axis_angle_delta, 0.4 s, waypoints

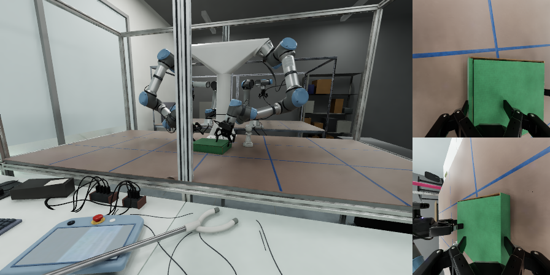R 437 -103 72, 13 70 -71, -12 -70 -71, 88. L 465 73 44, -5 -29 -95, -17 -94 30, 88. Camera 1688 256 341, -95 -23 -20, -24 97 0

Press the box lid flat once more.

right position: 0.0 0.0 0.0; rotation: 0.82 -0.54 0.16 0.1
left position: 0.1 0.2 -0.4; rotation: 0.24 -0.93 0.27 0.1; gripper: 8.7
